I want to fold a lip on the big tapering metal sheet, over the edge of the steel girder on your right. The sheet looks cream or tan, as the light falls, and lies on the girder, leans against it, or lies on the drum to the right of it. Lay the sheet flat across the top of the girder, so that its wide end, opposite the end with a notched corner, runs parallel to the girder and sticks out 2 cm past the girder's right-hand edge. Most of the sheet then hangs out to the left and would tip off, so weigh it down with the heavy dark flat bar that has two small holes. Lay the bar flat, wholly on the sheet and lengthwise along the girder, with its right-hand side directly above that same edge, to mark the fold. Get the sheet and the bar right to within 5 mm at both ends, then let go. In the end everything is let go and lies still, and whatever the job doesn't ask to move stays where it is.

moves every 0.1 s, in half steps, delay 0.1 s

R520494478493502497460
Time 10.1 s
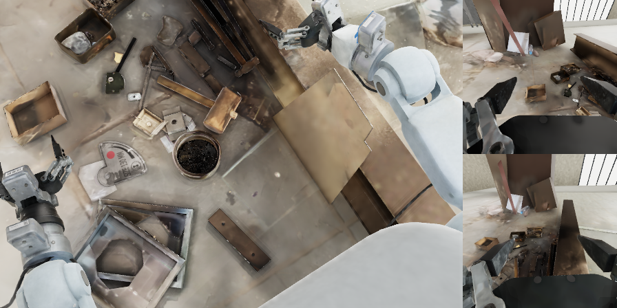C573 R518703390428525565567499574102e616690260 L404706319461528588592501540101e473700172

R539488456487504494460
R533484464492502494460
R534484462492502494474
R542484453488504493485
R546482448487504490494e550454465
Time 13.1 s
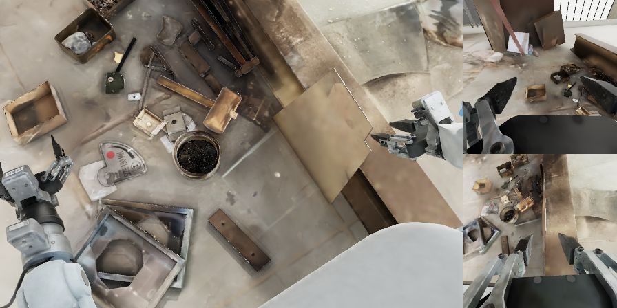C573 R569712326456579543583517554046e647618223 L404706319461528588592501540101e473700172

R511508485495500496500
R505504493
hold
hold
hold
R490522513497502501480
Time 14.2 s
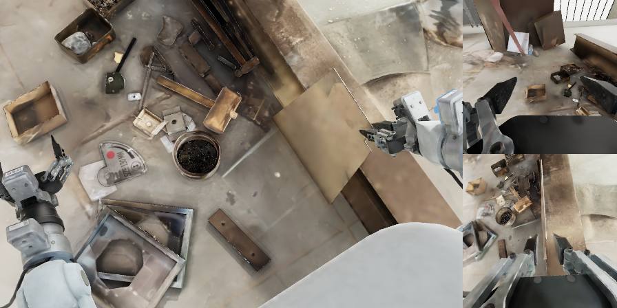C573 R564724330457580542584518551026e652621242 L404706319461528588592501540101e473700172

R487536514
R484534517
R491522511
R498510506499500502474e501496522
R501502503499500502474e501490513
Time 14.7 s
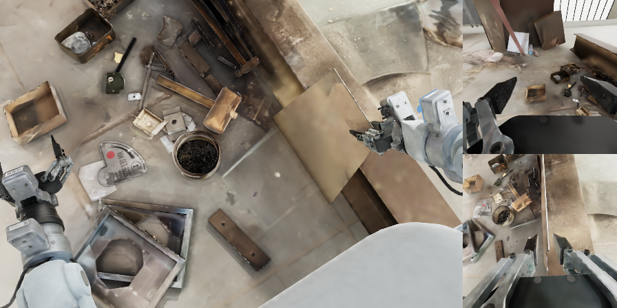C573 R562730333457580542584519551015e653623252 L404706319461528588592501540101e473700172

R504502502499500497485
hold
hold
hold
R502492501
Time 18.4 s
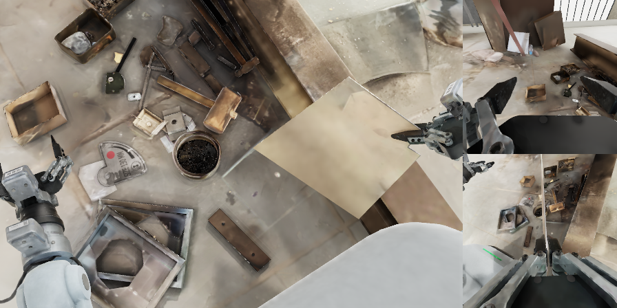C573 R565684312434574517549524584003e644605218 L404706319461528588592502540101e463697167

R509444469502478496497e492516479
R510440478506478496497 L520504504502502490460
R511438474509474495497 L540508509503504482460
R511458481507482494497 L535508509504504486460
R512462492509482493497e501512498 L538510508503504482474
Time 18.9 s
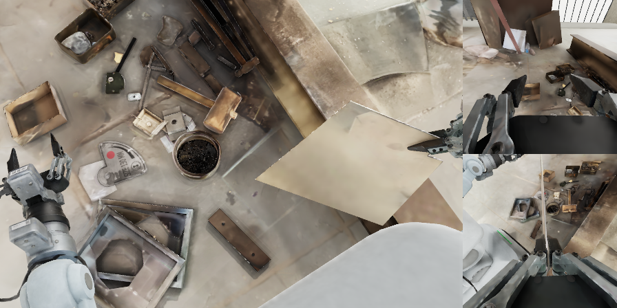C573 R566670304435576505529518594003e642605215 L409707321465529589592493538061e465698168

R511456490514474493497e504516502 L548514510504504476486e500498496
R507458505521474496497 L556514511507504475494e499496493
R511470520524480495497 L558514512506506476500
R510484533525484498497 L559516510505506474500
R508494543529484499497 L559516510505504474500
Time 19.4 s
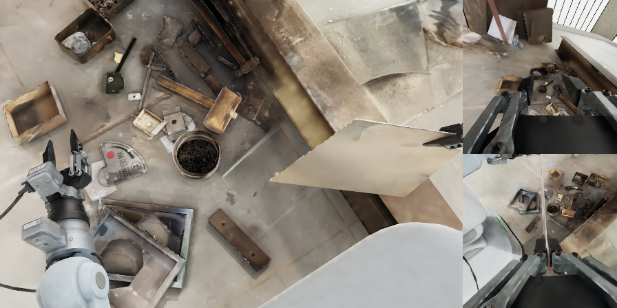C573 R568663304439579505506499600003e643609216 L423710324476530592589470533047e467698168

R505508554532488501497 L559516510505504474500e496498494
R502516562532492503497 L561518511505506474500e484496491
R498524565531494505497 L552520510503506477500
R496530566531496505497 L552518511503506477500
R495522546520500504497 L536514507501504483500e486496496
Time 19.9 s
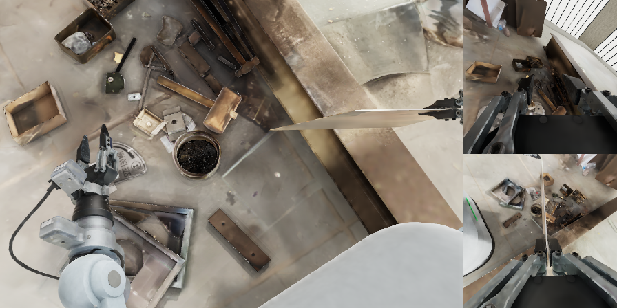C573 R569668320438575523496468595003e645617218 L437712327487529595581449527047e470698168

R493526543519500506497 L533516504500502485500e479496493
R491536555525500507497 L537514505503504484500
R491532551521502507497 L539514506503504484500
R488534547522502505497 L534516506501502483500
R485540555526502505497 L541514507502504481500e490498498
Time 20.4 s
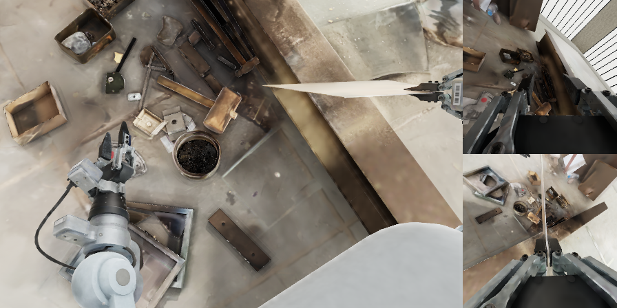C573 R568677332436568537495449586003e645624219 L445714329494528596574436523047e470699168

R483538549523502508497e499546508 L539514506503504484500e480496496
R479542543521504507497e498548510 L537516505502504486500
R477546549524506504497 L541516507502504481500
R475542544522504505497 L538514508502504481500
R471544537521504507497 L539518506502504481500e485498500
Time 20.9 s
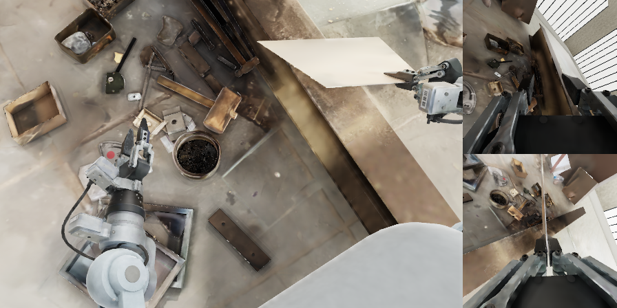C573 R563688344436557552497431572003e644635221 L455716332501524597563425518047e470699169

R468548538524506504497 L541518505502504481500e479498498
R468546534522506505497 L537518505502504486500
R464546528522508505497 L539514506503504484500
R461550529523508503497 L543516507502504481500
R462544523518508503497 L539516506501504483500e483500504
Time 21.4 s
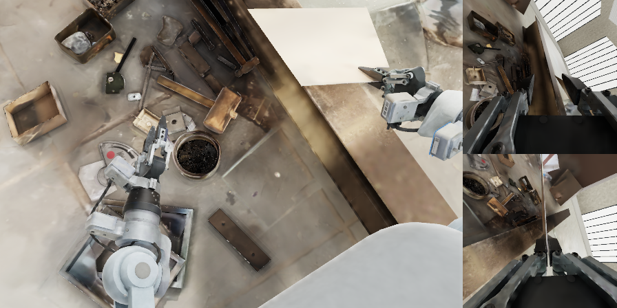C573 R555701353439544566500417555003e642647224 L465718334508520598551415513047e470699170

R460544522520508504497 L539516506502504481500e475500502
R457548523523510503497 L541518507503504482500
R462544518518508503497 L539518506503504484500
R460544513519508502497 L539518506501504483500
R456546516524510500497e450572500 L541516507502504481500e484502511
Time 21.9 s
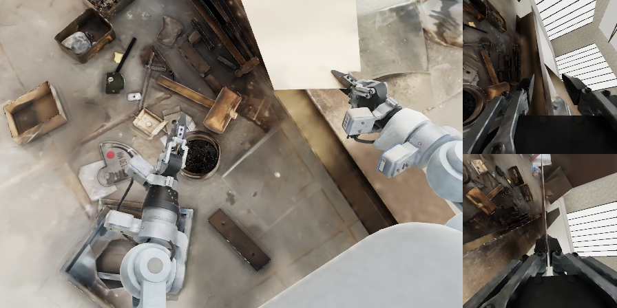C573 R546713357444531577502408539003e635662226 L475720336514514598536407508047e471700172

R460542511519510502497 L537516505501504483500e474500509
R459542509517510501497 L539520506500504485500
R458544512522510499497 L544518508502504481500
R462536507517508501497 L537516505503504484500e488502512
R468534504518508499497 L533518504502504486500e479502513
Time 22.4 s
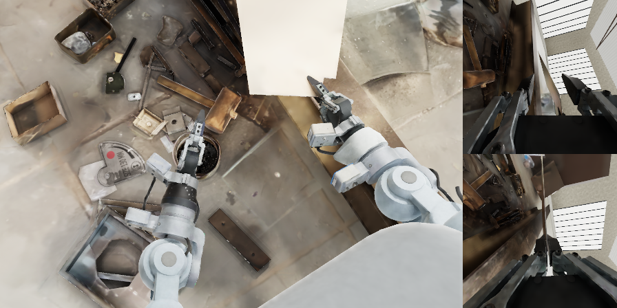C573 R536725359451519585503403523003e623677226 L485722339518508598520402504047e471701175

R472530505520508498497 L533518505502504486500
R470530504515506500497 L535516504500504485500
R480520502511506500497 L523516501498502490500
R486510503512506498497e489516521 L519512502500502491500e474500510
R486508503513504499497e495514526 L519510502500502491500e467500512
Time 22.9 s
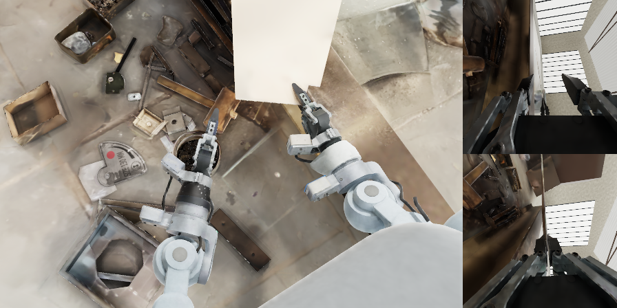C573 R531732360457510590502401512003e614685228 L491724340521503598509400501047e470702178

R484508502512502498497 L519516502500504496500
R487506501510502498497 L517512501501504494500
R488502502509502500497 L513514499499502493500
R488502502511502500497 L511510500499500493500e479500508
R488502502511504500497e497510523 L513510499499502493500e474498510
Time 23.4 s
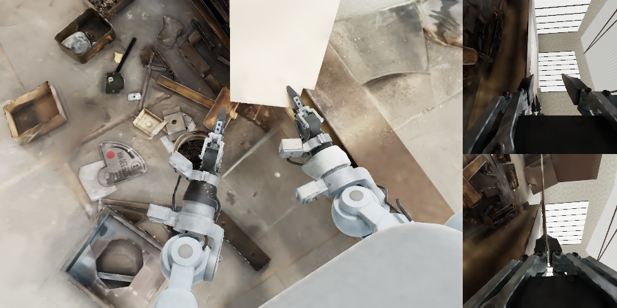C573 R529736360458504591500400505003e611688231 L495725341522500597502400500047e467702181

R491500500509502500497e504506526 L512512498
R492494499 L505512498
R496490500 L502510496
R496488500 L501506498
R496488500 L499506497
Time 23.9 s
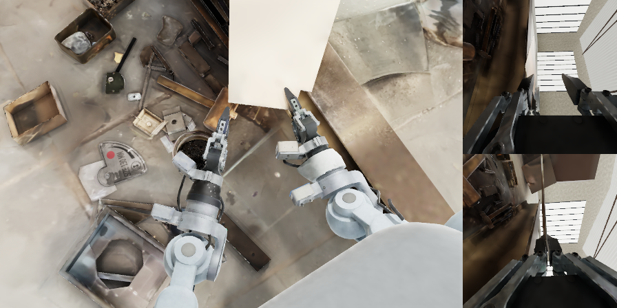C573 R528738360459503591500400503003e611689233 L497725342524500597502400499047e465702182

R496486500 L499506497
R499492502 L499506497
R499494502
R497496501
hold
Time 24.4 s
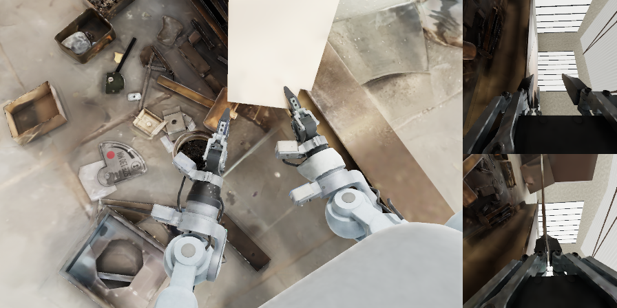C573 R527736360459501591500400501003e611689234 L497726341524500597502400500047e465702183

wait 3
L503524514
L507548529
L512546542500502500479
L513534549500504500479e487506564
L507514534502502501486e476502544
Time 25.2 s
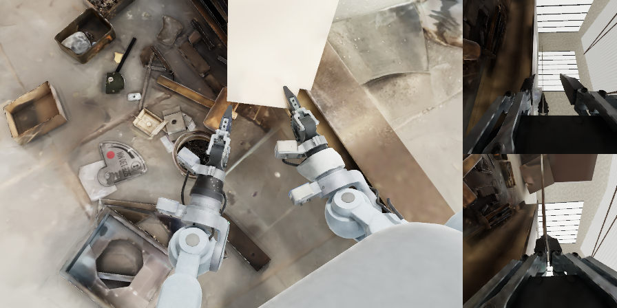C573 R527736360459501591500400501003e611689234 L499734349525500597501400500030e466704190

L508504532
L512502533
L510496537
L504496521e480498526
L504498515e472496525
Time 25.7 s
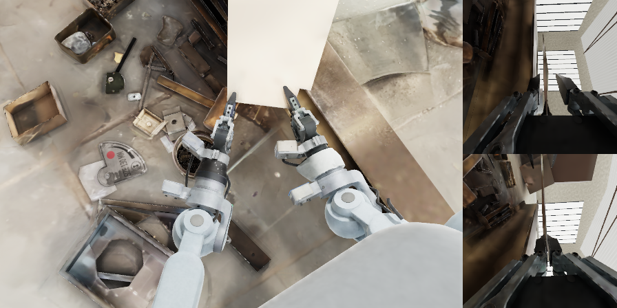C573 R527736360459501591500400501003e611689234 L500735356524500597501400500027e464704200

L508498517
L509496519
L505496518
L504496515e482496523
L504496515e478494525
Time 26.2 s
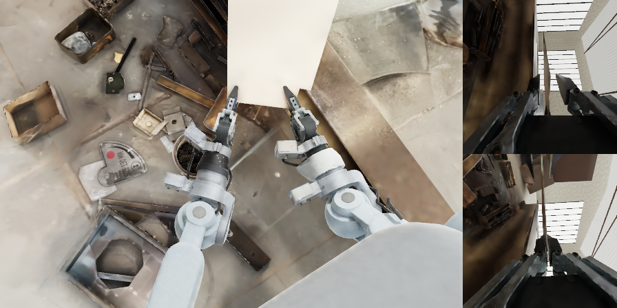C573 R527736360459501591500400501003e611689234 L501735360524500597501400500027e461704204

L506496516
L504498511
L502496505500500500473
L502496501500500500473e489498504
L502494501500500500484e489498504
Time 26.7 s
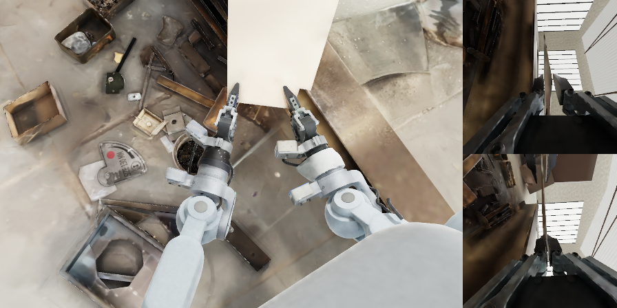C573 R527736360459501591500400501004e611689234 L502735362525501597501400500003e459703208

hold
hold
hold
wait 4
R502500501500500500537
R502500501500500500537
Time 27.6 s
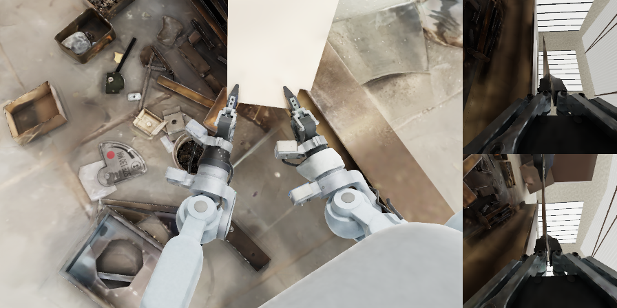C573 R527735360459500591500400500011e611689234 L502735362525501597502400501003e458703208

R502504501498502499528
R503512497496502498509 L498490504
R502514496 L498486504
R502512496 L498486504
R502510496 L498488504
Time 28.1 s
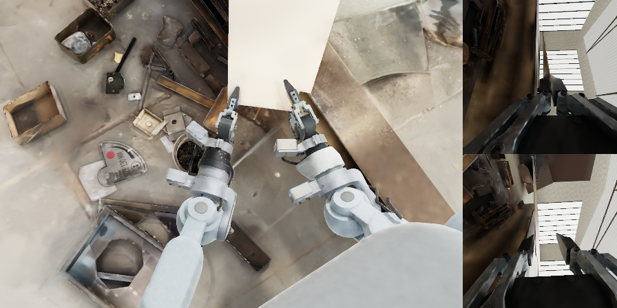C573 R527735361459500591500400500039e611689233 L502736361525502597502400502003e458703208

R502506496 L498490504
R516504474495498502500 L498494504
R530502452490498502500 L501496503
R543496451483498504500
R546492459477496508500 Le483496510
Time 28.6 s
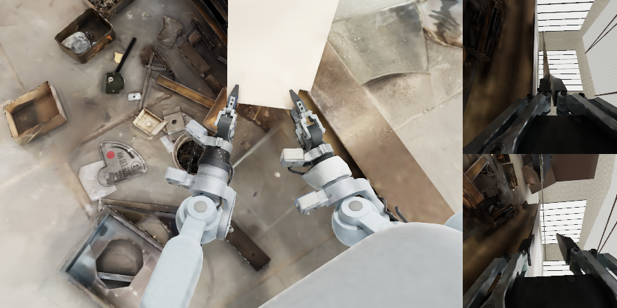C573 R532737353458507591503400509039e617683230 L502735362525501597502400501003e458703208

R548484470474496509500e569434486 Le478494510
R546482474470496509500e570428493
R536474476466492507500
R534470478466492509500
R526460481467492510533
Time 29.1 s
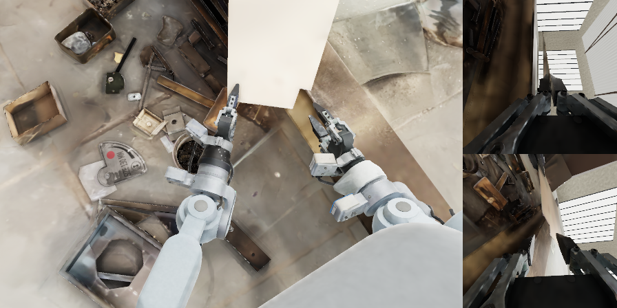C573 R544735346453531583510409540039e632666227 L502735362525501597502400500003e455702209

R520462480467492510533 Le477492512
R509458480469492511522 L500504491500510500498e460488511
R503458477469492511506 L503506482502520501498
R492458473468492512500 L500512476500522500498
R487460470470492513500 L495516476497522501498
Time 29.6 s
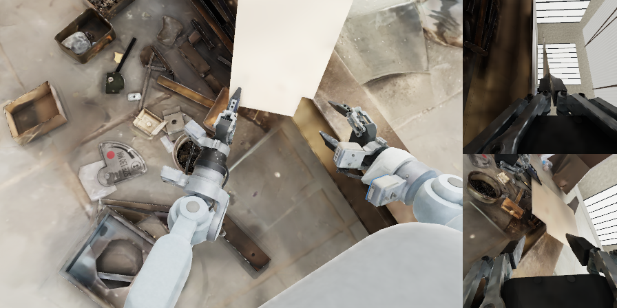C573 R546728338444550566516428568071e642650228 L504736358537500593501400500003e449700210

R479468463470494513500 L494514478500522500498
R475474457468494514500 L495512481500520500498
R468482449468496514500 L495514481497520501498
R464488447468498512500 L496514479497522501498
R460498441467498512500 L495512481500520500498
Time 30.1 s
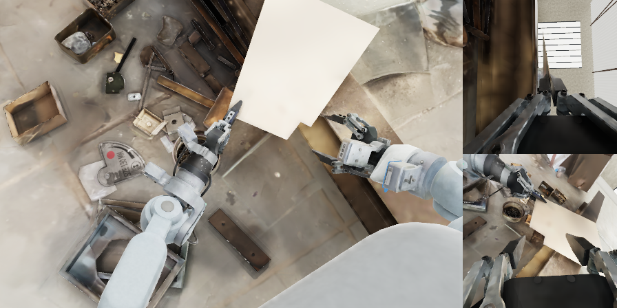C573 R539723325435560546522456587071e645644229 L505738352556501583502400500003e441696212

R459502443469500511500 L493512482500518500498
R470502463482500507500 L491512490498512499498
R467504462481502505500 L491512490498512499498
R463514449473506506500 L493510486500514500498
R463506455480502506500 L494510489500512500498
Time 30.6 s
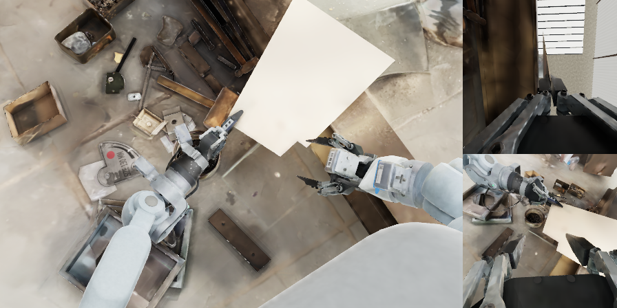C573 R531726312432565533526480594071e644646229 L506740348568500573502400499003e436693217

R468514458479506504500 L490512489498512499498
R462520451472510503500 L493510486498514499498e477478534
R466514457479508504500 L495508491498510499498e478478532
R467518462480510502500 L491508490499512502498
R464530456474514500500 L491512485500516500498
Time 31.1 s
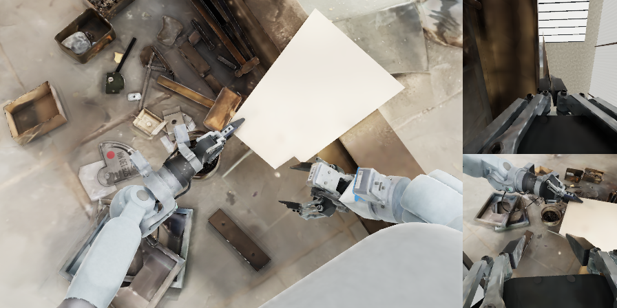C573 R524732301433571524534501594071e641653228 L506742344578501563502400499003e433690223

R468520464480510500500 L491510492498512499498
R468526469484512497500 L489510495498510499498
R468540464479518493500 L490510489500514500498
R469532467482514497500e473540497 L492510492498510499498e488476538
R471536477487512494500e524518595 L489510500497504501498e488476534
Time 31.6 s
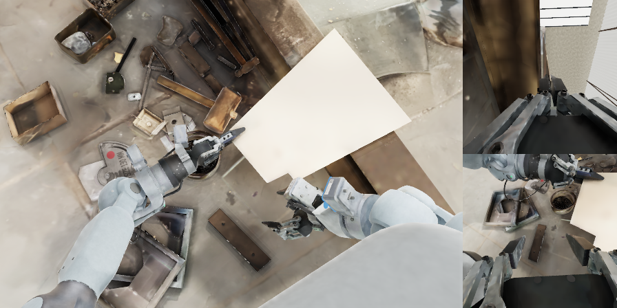C573 R516740292439577519547516587071e635664230 L507744340586500552500400499003e433687230

R474554474485514489500 L490510498499506502498
R479552469486508487500 L493510497
R475552476491508485500e486540612 L491508500500500500498
R474560484495510482500 L488508502500500500498
R472558484494508484500 L489508504e500486526
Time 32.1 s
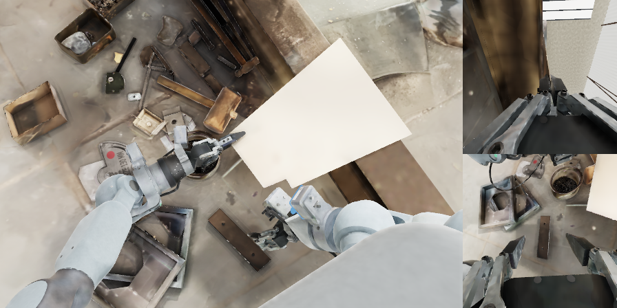C573 R511754286452586518561518577071e634672253 L507745338588500547501400499003e432684235

R474560489496508483500e448558556 L489510504500500500498e500486526
R476566496499508482500 L488512502
R474568495499508482500 L489514504
R486542498498504488500e460532537 L487512505
R488544502500502489500e464524537 L488512503
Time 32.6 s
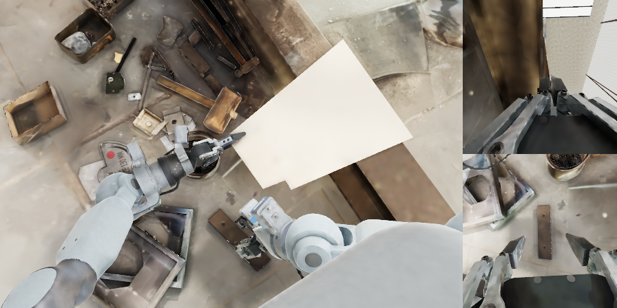C573 R506769283466592517569512572071e620686262 L507746338589499546500400498003e433683239

R491560507502504486500 L488510502
R486568498500504485500 L488510502e491488511
R493548501500502489500e461522525 L488510502e490486513
R497540503501502494500e477508542 L488510502
R499538508504500495500 L490510502
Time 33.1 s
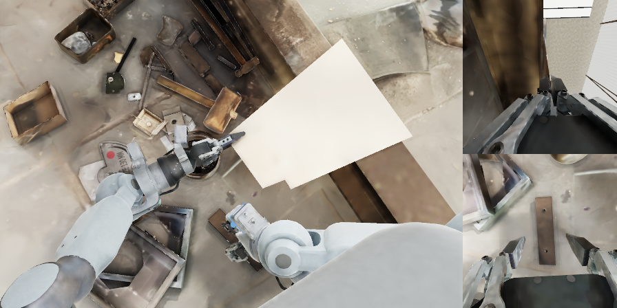C573 R504782284475595519572505570071e610692267 L507746338589499546500400498003e433682241

R500538504 L491508500
R498530499500500496500e484502537 L491508500
R501524503e484500547 L494508499
R500518511 L496508498
R501516507 L496506498e493488510
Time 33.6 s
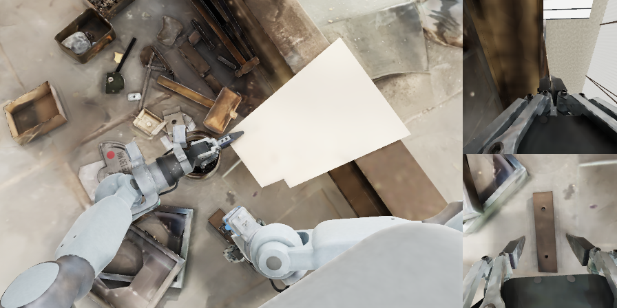C573 R504789284478596519572503570071e606693275 L506746339588499547500400498003e433681241

R500514504 L496506498e493488512
R499514502501502498500e485498539 L500506496
R499514502e482496547 L502506496
R500510509 L502506496
R502504505 L502506496
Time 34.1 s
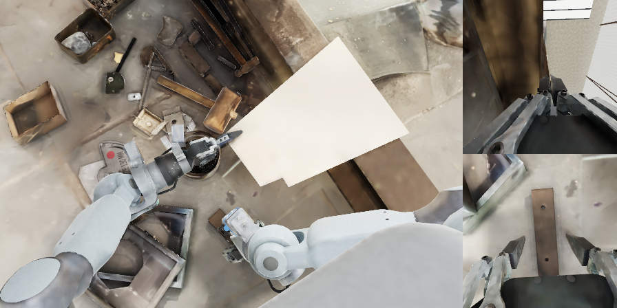C573 R503793284479596519572502569071e604693280 L505746339588499548500400498003e432680242

L502504496
L502504496
L501504498
hold
hold
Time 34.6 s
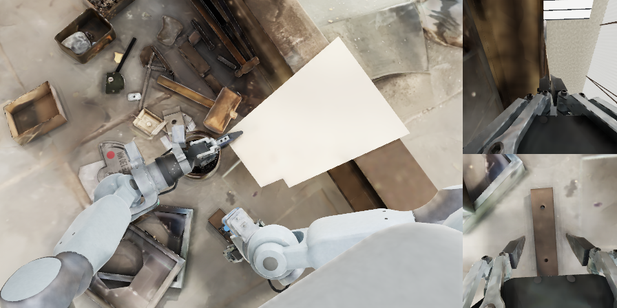C573 R503793284479596519572502569071e604693280 L506747339588500548501400498003e432680243

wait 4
R499510502500498500495
R498520499500498500495
R500528500
R497528497500498500500e484500521
R496526498e482498527
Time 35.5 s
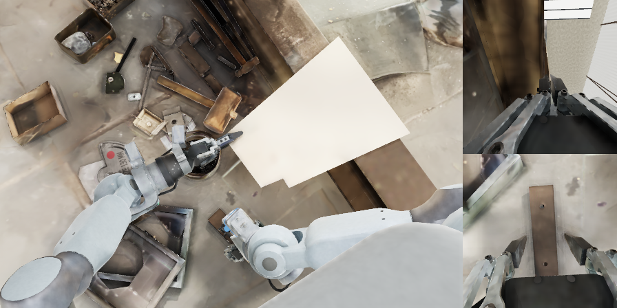C573 R503797284479596519572502570066e603693281 L506747339588500547501400498004e432680243

R500526500501496498500
R502516501501498498460
R499506497500500500460
R496502498499500502460
R499502497500500500460
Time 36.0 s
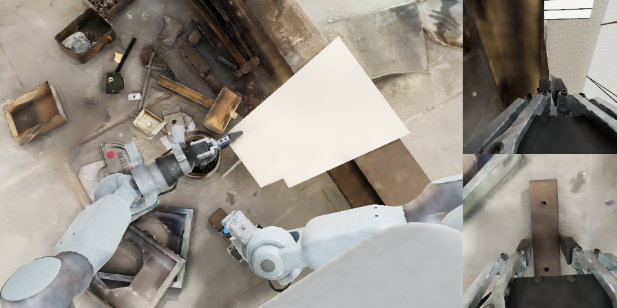C573 R503800284479596520571501571043e601693284 L506747339588500547501400498004e432680243

R499502497500500500460
R499502497500500500460
R499486497
R499470497
R496444500
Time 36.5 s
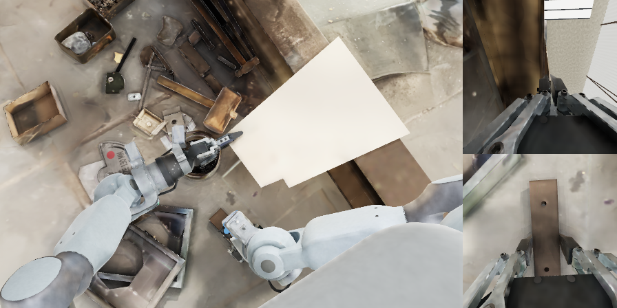C573 R505799284481596520571500571043e601692285 L506747339588500547501400498004e432680243

R486424503e510484526
R483446504e505488524
R481474503
R490490502
R491492500
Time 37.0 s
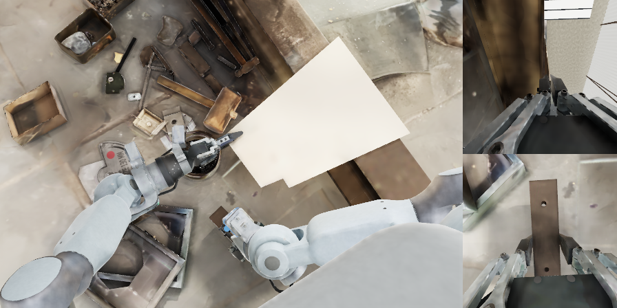C573 R504790284480596520571500571043e603691287 L506747339588500547501400498004e432680243

R490490502
R490490502
R492494503
R496496505
R497496503
hold
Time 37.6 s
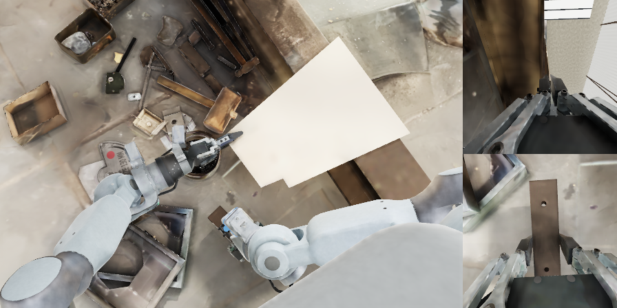C573 R503789284479596520571501571043e603690287 L506747339588500547501400498004e432680243

hold
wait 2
R500466500
R500432500500502500490
R494406498499504502490
R494398493e506486520
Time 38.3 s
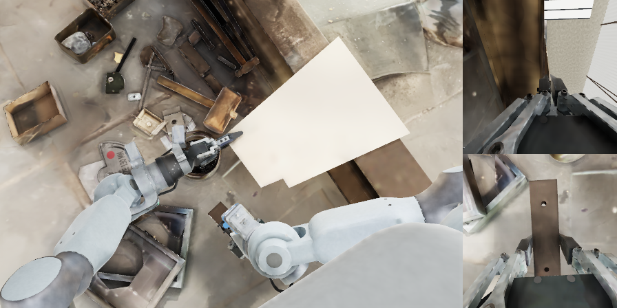C573 R504778285480596521572500569043e605689289 L506747339588500547501400498004e432680243

R493396495499502502490e501486529
R494396499499504502490
R497396503
R500398509500502504490
R512404527503504503490e461398671
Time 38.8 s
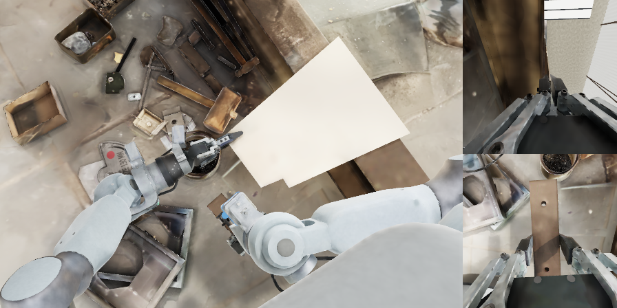C573 R505752285481596520575501566043e605683298 L506747339588500547501400498004e432680243

R525410539502504501490e461364690
R540430563505500498490e501376623
R537450571506500501490
R534470547502502501490
R535480550
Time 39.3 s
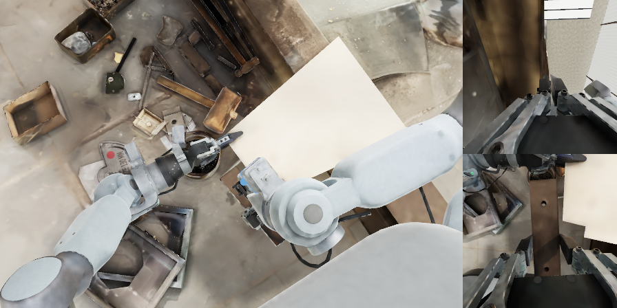C573 R513737296481596521577501564043e608661320 L506747339588500547501400498004e432680243

R540488554500504500490
R543492556e553432499
R541494557e550432495
R544496558503504499490
R545498557
